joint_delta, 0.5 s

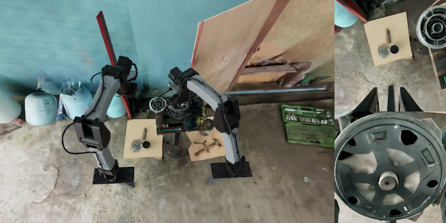R joints 34 125 116 -80 0 0, 355 -69 133, 3 1 -100, 56 -83 1, 98. L joints -15 103 104 -76 -1 0, 373 211 221, 25 -5 -97, -25 -97 -2, 22. Camera -149 41 993, 47 -3 -88, -5 -100 0

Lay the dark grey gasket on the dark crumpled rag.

R501504486505502501501 L500500500500500500501
